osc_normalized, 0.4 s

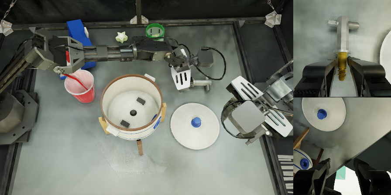R -136 -226 238, -16 36 -92, -80 -59 -10, 43. L 112 -178 29, 0 -48 -88, -100 -3 2, 16. Camera -317 -14 778, 44 -1 -90, -3 -100 0

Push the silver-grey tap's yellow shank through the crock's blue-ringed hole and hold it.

[0.029, 0.001, 0.013, 0.120, -0.236, 0.340, -0.54, -0.122, 0.051, 0.194, 0.000, 0.319, -0.045, 1.00]
